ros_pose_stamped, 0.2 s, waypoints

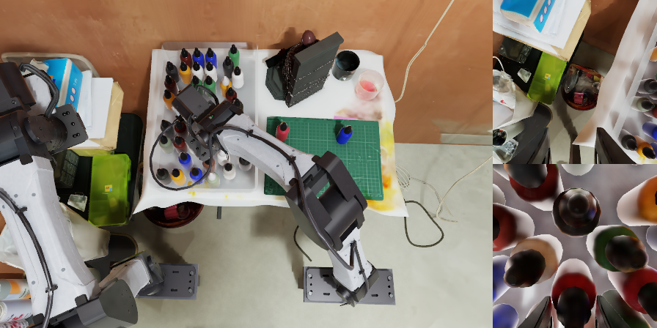R 327 113 69, 23 21 -95, 69 -73 1, 30. L 264 353 278, 44 20 -88, 42 -91 0, 31. Camera 4 7 897, 31 1 -95, 3 -100 0
right_pose: {position: {x: 0.3267, y: 0.1128, z: 0.0686}, orientation: {x: -0.917, y: -0.367, z: -0.146, w: 0.056}}
right_gripper: {position: 0.0299}
left_pose: {position: {x: 0.2640, y: 0.3534, z: 0.2778}, orientation: {x: -0.946, y: -0.207, z: -0.244, w: 0.052}}
left_gripper: {position: 0.0308}

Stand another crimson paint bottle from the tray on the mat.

right_pose: {position: {x: 0.3297, y: 0.1142, z: 0.0728}, orientation: {x: -0.914, y: -0.370, z: -0.154, w: 0.059}}
right_gripper: {position: 0.0302}
left_pose: {position: {x: 0.2640, y: 0.3534, z: 0.2777}, orientation: {x: -0.946, y: -0.207, z: -0.243, w: 0.052}}
left_gripper: {position: 0.0301}
